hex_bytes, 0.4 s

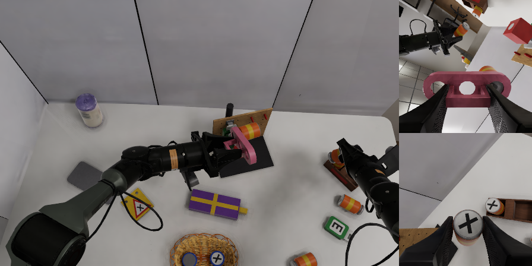R 385 765 337, 8 66 75, 65 54 -54, 38. L 72 687 318, 96 15 23, -27 49 83, 48. Camera 942, -1 89 46, 100 1 0

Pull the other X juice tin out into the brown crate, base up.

822AB89895419DE48AFFF800800800800800800F71
